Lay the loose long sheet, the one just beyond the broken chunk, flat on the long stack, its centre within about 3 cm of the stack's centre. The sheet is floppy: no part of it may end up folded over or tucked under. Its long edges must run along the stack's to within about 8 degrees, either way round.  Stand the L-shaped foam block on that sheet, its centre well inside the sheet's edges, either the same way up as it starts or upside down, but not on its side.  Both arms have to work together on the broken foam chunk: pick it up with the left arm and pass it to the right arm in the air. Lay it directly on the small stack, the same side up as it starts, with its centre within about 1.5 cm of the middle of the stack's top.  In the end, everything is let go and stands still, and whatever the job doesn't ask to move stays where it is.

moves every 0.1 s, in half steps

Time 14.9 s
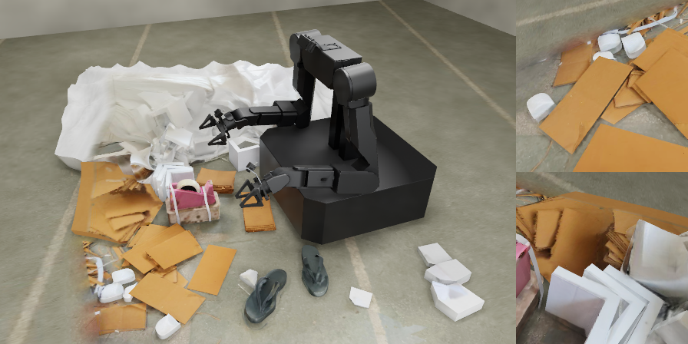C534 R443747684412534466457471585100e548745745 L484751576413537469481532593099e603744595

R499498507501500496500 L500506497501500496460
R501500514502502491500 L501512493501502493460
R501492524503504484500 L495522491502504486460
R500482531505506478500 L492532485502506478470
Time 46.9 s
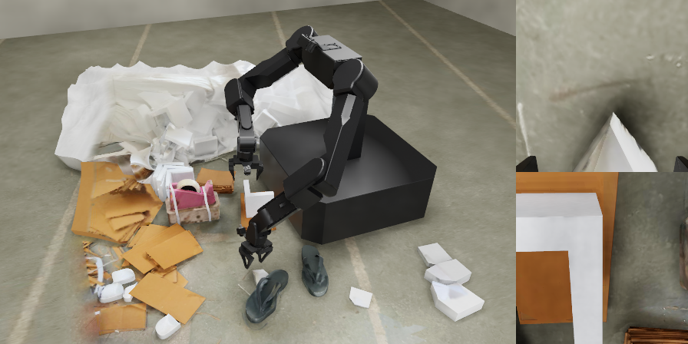C534 R488776644496600496400495493093e475706720 L497811556487598488575518564066e548701551

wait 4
L498504499
L500510497501500498500
L501526496
L499538492
L497534503
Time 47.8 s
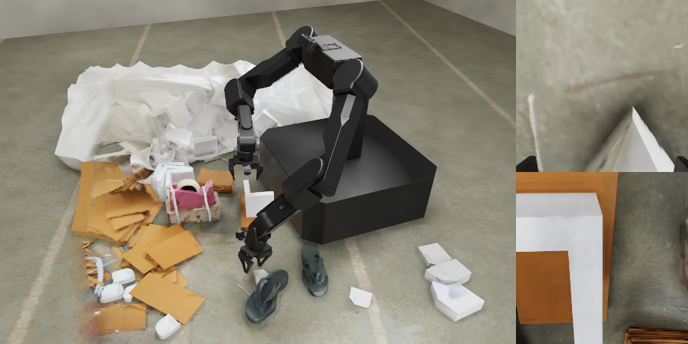C534 R488776644496600496400495493093e475706720 L496813552485598488573519565066e547702552

L506536515500502497500
L514536514
L518536507
L512528510
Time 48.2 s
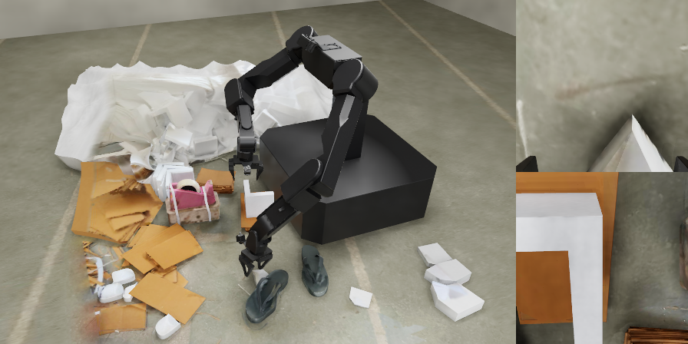C534 R488776644496600496400495493093e475706720 L497816551485598488573519566066e546704554

L508522512
L510522513
L514526512
L515524513
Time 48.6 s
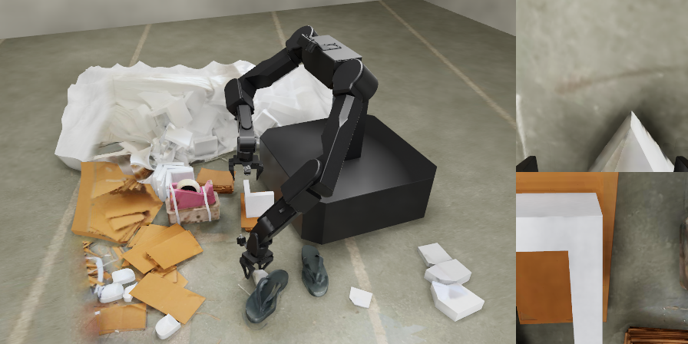C534 R488776644496600496400495493093e475706720 L498817550485598488573519566066e546705554

L514522514
L508520515
L508520515
L509518518
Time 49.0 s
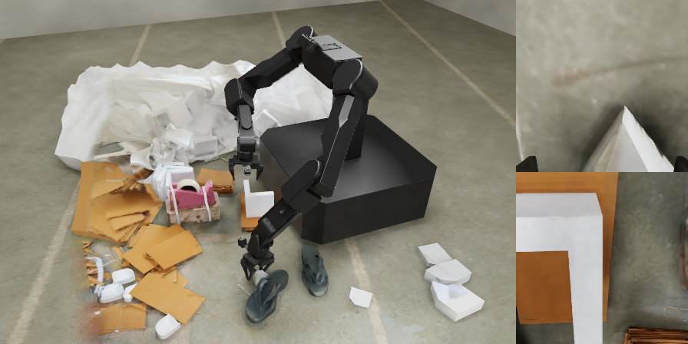C534 R488776644496600496400495493093e475706720 L498818549485598488573519566066e546705555

L508518522
L506516521
L506516521
L506516521
L505514519
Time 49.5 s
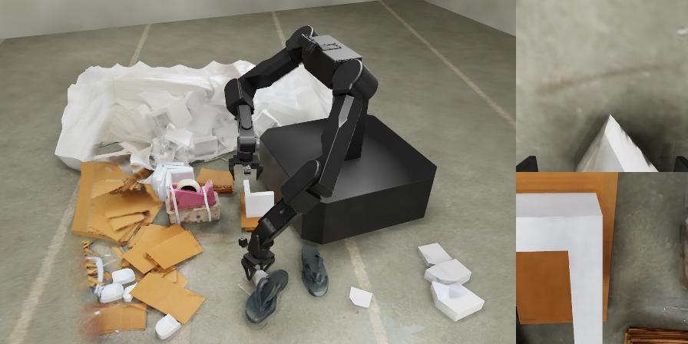C534 R488776644496600496400495493093e475706720 L499820551486598488574518565066e546706555

L501506508
hold
L501500496
hold
